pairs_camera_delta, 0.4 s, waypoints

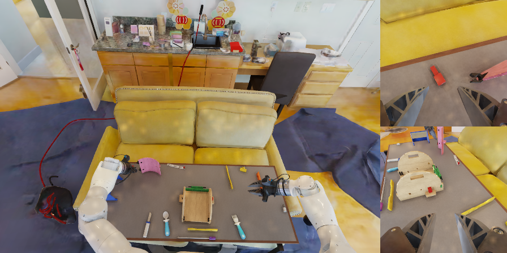R 340 351 1105, -74 22 64, 35 -68 64, 25. L -395 284 1325, 11 22 97, 96 22 -16, 43. Camera 1451, 3 -67 -74

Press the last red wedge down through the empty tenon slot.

R: position x=+0 y=+0 z=+0 grip=+1 | L: position x=-4 y=+3 z=+0 rotation rx=-0.4 ry=-0.4 rz=-0.1 grip=-1
